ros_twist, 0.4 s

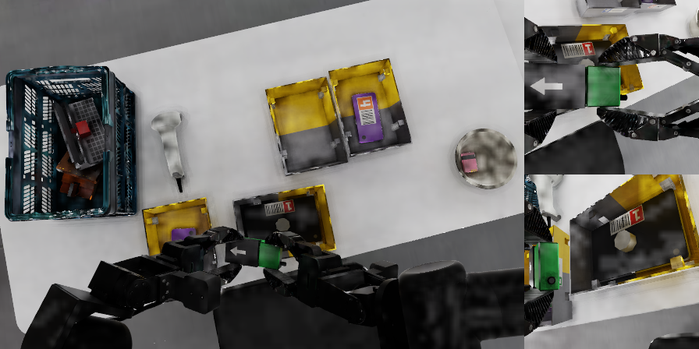R 307 30 137, 32 52 -79, -94 30 -18, 50. L 331 98 121, -5 -63 -78, -94 30 -18, 52. Camera 384 24 853, 11 -2 -99, -25 -97 -1

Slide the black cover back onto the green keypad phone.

right_twist: {linear: {x: 0.000, y: -0.001, z: 0.000}, angular: {x: 0.00, y: 0.00, z: 0.00}}
right_gripper: {position: 0.007}
left_twist: {linear: {x: -0.002, y: -0.004, z: 0.000}, angular: {x: 0.00, y: 0.00, z: 0.00}}
left_gripper: {position: 0.010}
